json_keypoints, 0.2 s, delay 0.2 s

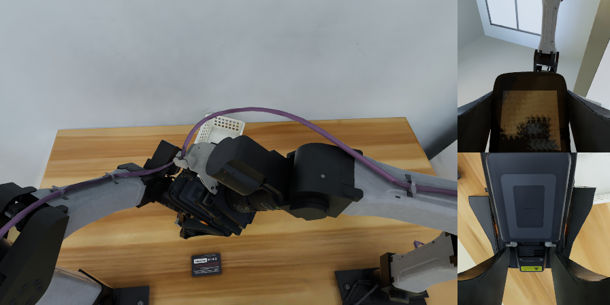R 137 49 227, 27 53 -81, 87 -49 -4, 44. L 135 43 197, -48 -87 -12, 87 -48 -2, 75. Camera -47 72 742, 52 -7 -85, -8 -100 4
{"right": {"points": [105.3, -14.0, 324.2, 109.7, 65.1, 228.6, 165.0, 33.6, 226.4]}, "left": {"points": [193.3, 147.1, 211.2, 176.8, 20.0, 196.5, 93.8, 66.0, 198.1]}}

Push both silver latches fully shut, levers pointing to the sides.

{"right": {"points": [102.0, -21.5, 322.0, 107.4, 56.3, 225.3, 163.3, 25.1, 224.6]}, "left": {"points": [193.1, 146.3, 210.7, 158.0, 29.4, 196.2, 111.1, 55.7, 197.1]}}
